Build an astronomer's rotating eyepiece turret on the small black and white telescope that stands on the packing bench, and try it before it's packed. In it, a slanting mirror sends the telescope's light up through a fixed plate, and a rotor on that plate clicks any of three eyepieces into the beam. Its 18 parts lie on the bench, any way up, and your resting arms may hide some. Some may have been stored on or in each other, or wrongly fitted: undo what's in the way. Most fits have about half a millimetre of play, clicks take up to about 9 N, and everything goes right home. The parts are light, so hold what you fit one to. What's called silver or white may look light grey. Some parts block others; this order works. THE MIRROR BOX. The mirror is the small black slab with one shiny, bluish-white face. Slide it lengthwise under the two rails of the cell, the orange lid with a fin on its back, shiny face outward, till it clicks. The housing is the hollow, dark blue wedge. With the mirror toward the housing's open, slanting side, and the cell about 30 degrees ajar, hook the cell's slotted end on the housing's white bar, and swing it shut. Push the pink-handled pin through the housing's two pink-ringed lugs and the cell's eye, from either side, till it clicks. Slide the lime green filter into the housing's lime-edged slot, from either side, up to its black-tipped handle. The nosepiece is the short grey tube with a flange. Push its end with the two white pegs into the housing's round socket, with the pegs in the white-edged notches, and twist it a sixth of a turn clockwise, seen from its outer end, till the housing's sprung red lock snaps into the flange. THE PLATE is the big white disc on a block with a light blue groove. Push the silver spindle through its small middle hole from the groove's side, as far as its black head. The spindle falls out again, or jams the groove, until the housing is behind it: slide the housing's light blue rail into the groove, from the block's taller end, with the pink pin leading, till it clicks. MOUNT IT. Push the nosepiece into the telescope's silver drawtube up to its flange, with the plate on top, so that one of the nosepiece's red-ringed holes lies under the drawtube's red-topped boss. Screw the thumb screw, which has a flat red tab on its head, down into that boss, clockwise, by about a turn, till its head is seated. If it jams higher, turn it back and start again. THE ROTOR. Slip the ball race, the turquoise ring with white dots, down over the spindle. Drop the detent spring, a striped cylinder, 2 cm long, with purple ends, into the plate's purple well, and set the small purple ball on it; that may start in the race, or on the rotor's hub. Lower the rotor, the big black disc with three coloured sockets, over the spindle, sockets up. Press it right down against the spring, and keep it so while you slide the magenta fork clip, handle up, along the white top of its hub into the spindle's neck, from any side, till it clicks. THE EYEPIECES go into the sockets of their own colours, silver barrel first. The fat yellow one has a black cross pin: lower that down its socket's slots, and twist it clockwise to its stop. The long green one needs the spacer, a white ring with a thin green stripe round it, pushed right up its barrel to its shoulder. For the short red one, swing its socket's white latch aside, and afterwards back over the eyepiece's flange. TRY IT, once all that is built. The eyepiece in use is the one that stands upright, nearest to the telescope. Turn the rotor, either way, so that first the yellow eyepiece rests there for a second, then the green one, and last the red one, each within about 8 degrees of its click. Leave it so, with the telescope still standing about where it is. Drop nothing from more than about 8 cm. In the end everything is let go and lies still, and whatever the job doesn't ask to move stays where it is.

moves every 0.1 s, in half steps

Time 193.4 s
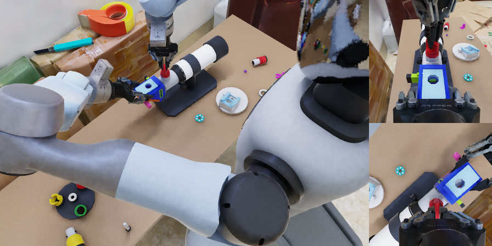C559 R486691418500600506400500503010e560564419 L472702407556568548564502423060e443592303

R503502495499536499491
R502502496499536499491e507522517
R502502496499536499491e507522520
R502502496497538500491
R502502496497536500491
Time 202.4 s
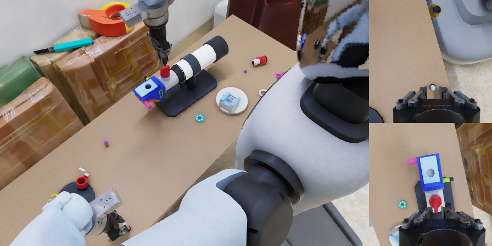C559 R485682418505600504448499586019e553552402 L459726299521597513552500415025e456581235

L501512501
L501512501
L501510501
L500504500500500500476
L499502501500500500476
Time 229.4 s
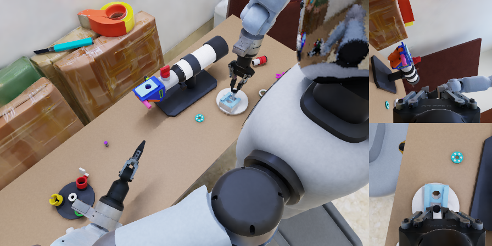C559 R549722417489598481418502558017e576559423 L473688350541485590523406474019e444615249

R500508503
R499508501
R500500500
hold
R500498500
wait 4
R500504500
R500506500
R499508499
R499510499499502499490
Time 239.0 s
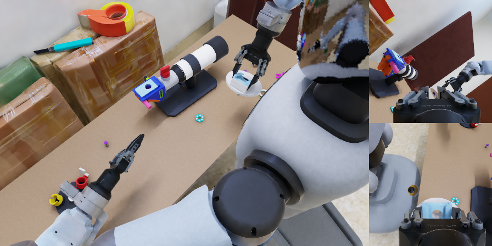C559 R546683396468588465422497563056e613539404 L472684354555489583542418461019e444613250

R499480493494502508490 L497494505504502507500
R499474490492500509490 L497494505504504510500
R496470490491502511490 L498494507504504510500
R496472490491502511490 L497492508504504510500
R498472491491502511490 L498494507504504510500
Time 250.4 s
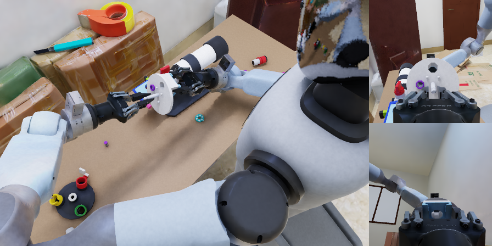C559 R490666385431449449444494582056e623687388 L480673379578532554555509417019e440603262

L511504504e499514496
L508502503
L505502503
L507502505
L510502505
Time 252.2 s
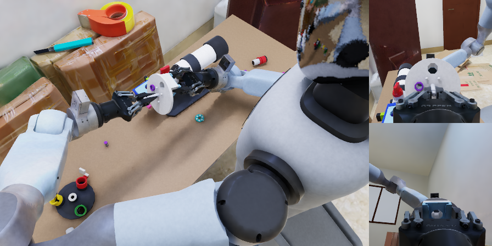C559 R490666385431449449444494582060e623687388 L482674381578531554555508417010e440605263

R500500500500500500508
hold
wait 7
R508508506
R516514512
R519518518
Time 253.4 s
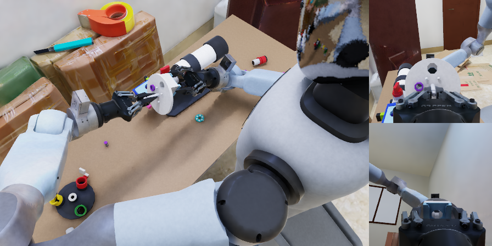C559 R491667385432448448443493582065e623687388 L482674381578531554555508417010e440605263

R516518515
R516516515496504496500 L492504499497498503491
R519516518493506493500 L484508500494498508492
R523516517492506491500 L479508500494498511491
R519510512495504494500 L483502502495498507491
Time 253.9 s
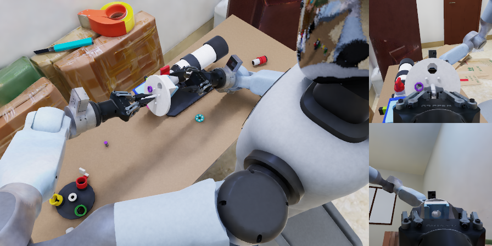C559 R496670390428449453446498584065e628686387 L480675381576537554555508417010e440603263

R508506506493504493500 L479506500492498509491
R499500501492504491500 L473510500489498512492
R497500497492504491500 L470508502491496514491
R497500497493504493500e517500480 L471510504491498514492
R499500496495504494500e514502480 L477508501492498512491
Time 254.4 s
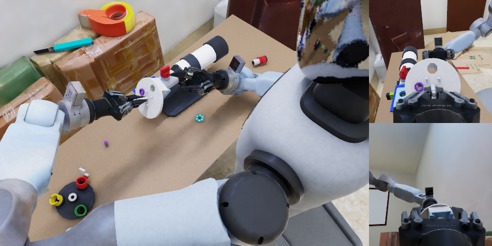C559 R495671391423452459450507586065e633685385 L473678381570548552557506418010e440600263

R497500497493504493500 L477508501492498512491
R497502497492504491500 L474510501491498514491
R497504497492504491500 L473510503489498515492
R497506497493504493500 L471508504489498515491
R497504497495504494500 L476506503491498511491
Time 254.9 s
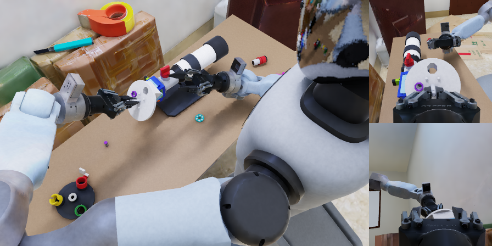C559 R494671390418455465454516588065e636684382 L467681381563560548558505418010e441597265

R497506497493504493500 L474508501491498511491
R497506497492504491500 L472512501491498514491
R499508496494504490500 L470510502491498514491
R499508496494504490500 L470508502489498515491
R497506497493504493500 L474508501492498512491
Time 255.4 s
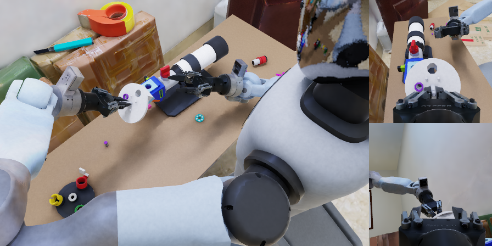C559 R492673390414459471459524588065e640683380 L461683380556570544559504419010e441593267

R497506497495504494500 L476506503492498512491
R497508497493504493500 L472512501489496512491
R496510496492504491500 L471508504489498515491
R496510496492504491500 L469510501489498515491
R498508494493504493500 L476506503492498512491
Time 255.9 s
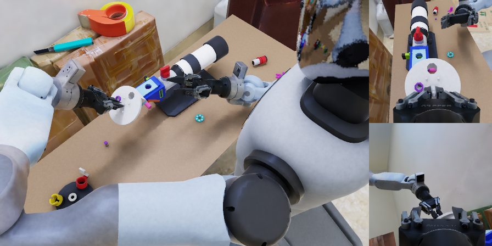C559 R491675390410464478465532588065e642682377 L454686381546580538560503420010e441590271

R498510494493504493500 L473508503492498512491
R496512496492504491500 L472510501491498514491
R496514496492504491500 L469510501489496515491
R496512493492504491500 L470510502489496515491
R498512491493502493500 L476506503491498511491
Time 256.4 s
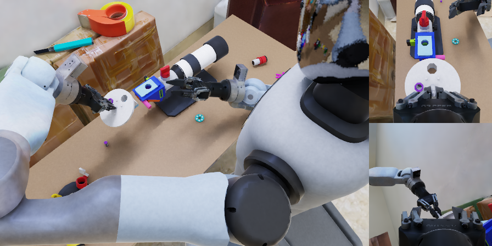C559 R490677390406469483472539587065e645681375 L448689381537587532562503422010e441586276

R495514491491504492500 L488506513491498511491
R493520495489506488500 L496508522491498514491
R494522490488506487500 L504508529491500514491
R493524493488508487500 L506504519494500508491
R494526490487508488500 L505498512
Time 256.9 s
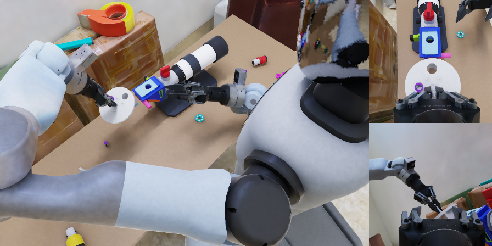C559 R488683390403478493482550585065e646681371 L448691385529592526563502422010e442584284

R494524490488506489500 L501496507
R495522491491504490500 L502496506
R495520494492504491500 L501496504
R496520493492504491500 L501496504
R496520493492504491500 L501496504
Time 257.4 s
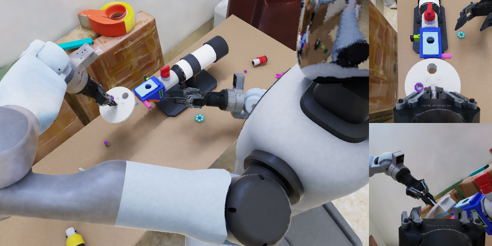C559 R486688390401486499491557581065e647681368 L448691385529592526563502422010e442584284

R496516493492504494500 L501498504
R499510493
R499512493497500497500
R499514496496500496500
R499516496496502496500
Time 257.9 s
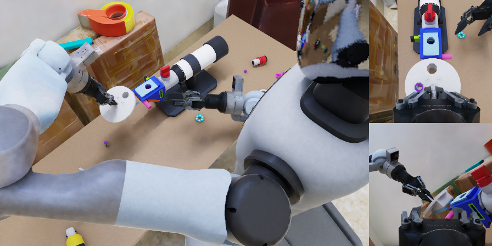C559 R485691389401489501494560580065e647682366 L448691386528592526563503422010e442584285

R499514496
R498512494496502496500
R499514496496502496500
R500512494
R500514494497500497500
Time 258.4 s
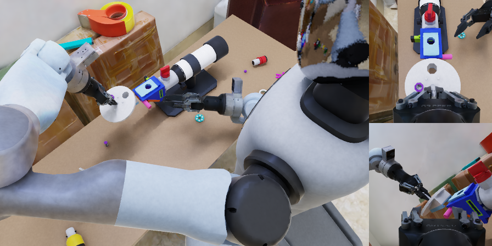C559 R485693389400491503497562579065e647682365 L448691386528592526563503422010e442584285

R499516496496502496500
R499514496496502496500
R499512493496500496500
R499512496
R499510496496502498500
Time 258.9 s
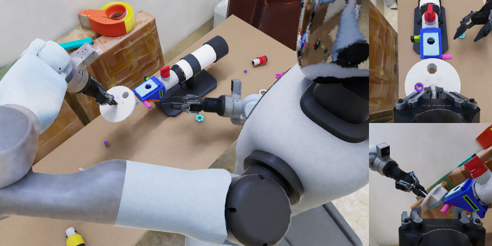C559 R484695389400494504500563577065e646682364 L448691386528592526563503422010e442584285

R499510496
R500506494
R503506497
R503506497
R503504497
R500504497
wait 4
L505494503503500500491
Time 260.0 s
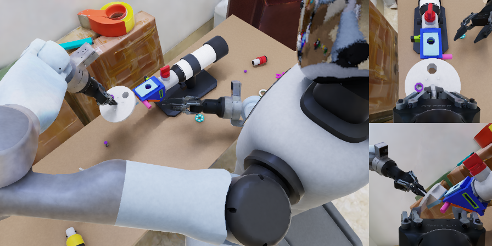C559 R484696388400495505501564576065e646683363 L448691386528592526563503422010e442583284

L509490508505500503491
L507492505
L503496500
hold
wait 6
L500502500500500497491
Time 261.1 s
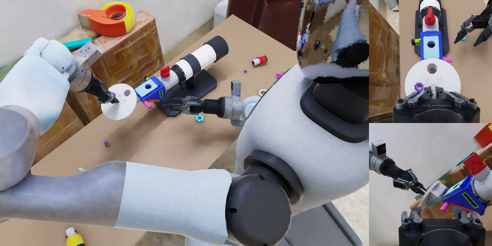C559 R484696388400495505501565576065e646683363 L450689387527592528563505422010e442583283

L501502501
L505502503
L510502505
L507502505
L510502505
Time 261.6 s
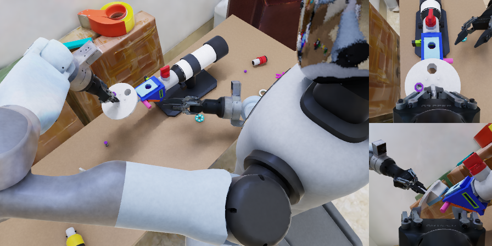C559 R484696388400495505501565576065e646683363 L450689387528592529563505423010e442583284

L510502505
L510504505
L505506503
L505506503
L505506503
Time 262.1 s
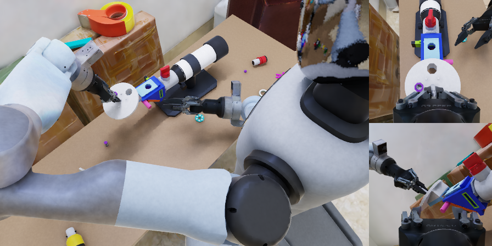C559 R484696388400495505501565576065e646683363 L451690388528592529563505422010e442583284

L507504505
L510502505
L511502506
L511502506
L511502506
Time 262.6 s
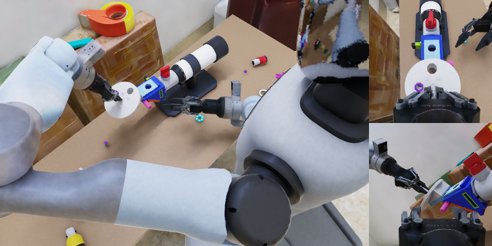C559 R484696388400495505501565576065e646683363 L452690389528592529563505423010e442583285

L510502505
L510502505
L510502505
L510502505
L510502505
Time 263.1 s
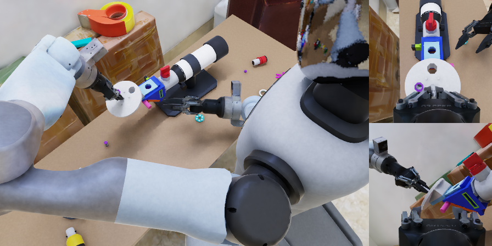C559 R484696388400495505501565576065e646683363 L453690390528592529563505423010e442583286

L508502503
L507502502
L504502502
L504502502
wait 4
L505500503
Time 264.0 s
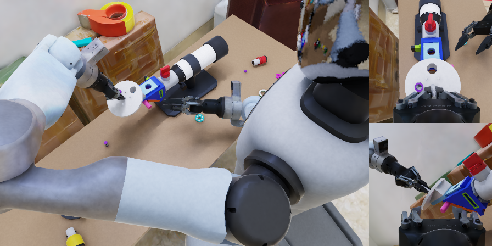C559 R484696388400495505501565576065e646683363 L454690390528592529563505422010e443583287

L511500509
L513500512
L515500511
L514500509
L514500509
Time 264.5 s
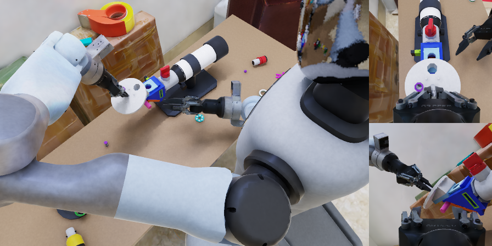C559 R484696388400495505501565576065e646683363 L457690393528592529563505422010e443583289

L515500511
L515500511
L515500511
L512500511
L512500511
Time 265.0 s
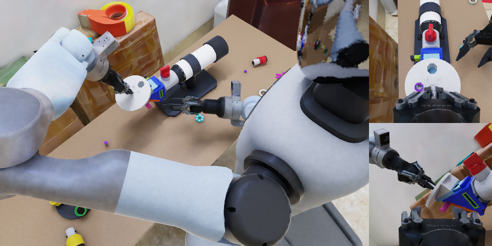C559 R484696388400495505501565576065e646683363 L460690396528592528563505422010e443583291

L512500511
L512500511
L514500509
L509500508
L508500506
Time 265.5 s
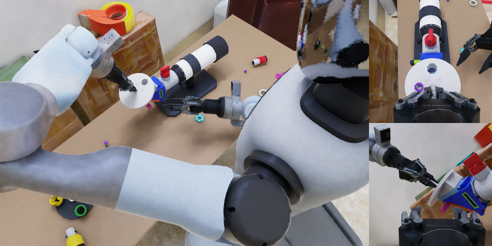C559 R484696388400495505501565576065e646683363 L463690398528592528563505422010e443583294

L508500506
L508500506
L509500508
L514500509
L514500509
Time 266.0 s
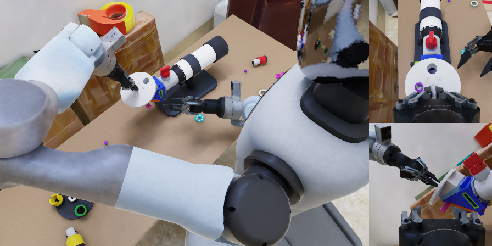C559 R484696388400495505501565576065e646683363 L464690400528592528563505423010e444583295

L512500508
L512500508
L515500508
L518496508499504501491
L500500500500500500491
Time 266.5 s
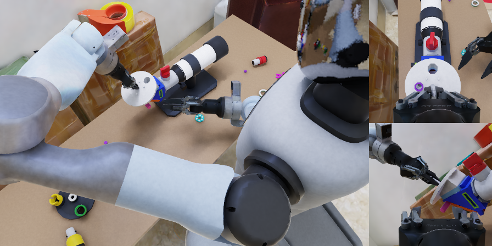C559 R484696388400495505501565576065e646683363 L464690400527592528563505423010e444583296

L500500500
hold
hold
hold
L501500499499500501514
L501500499499500501510
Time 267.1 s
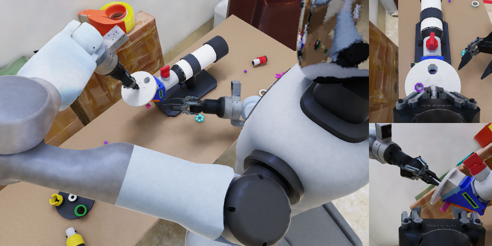C559 R484696388400495505501565576065e646683363 L465690400527592528563505423014e444583296

L500500500500500500508
hold
L496502498
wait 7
R500488500 L499496499
R500476500 L497490497
R503466500 L497486497
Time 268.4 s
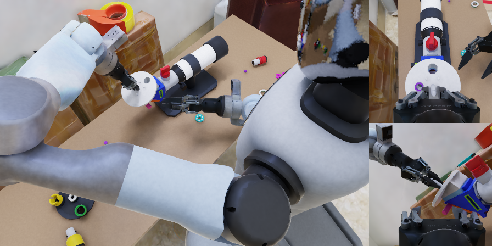C559 R484694388400495505501565576065e646682364 L464689400527592528564504423019e444583296

R504466502 L497486497
R503468500 L497486497
R501466499 L497486497
R503468500 L499486499
R503468500 L499486499e506482500
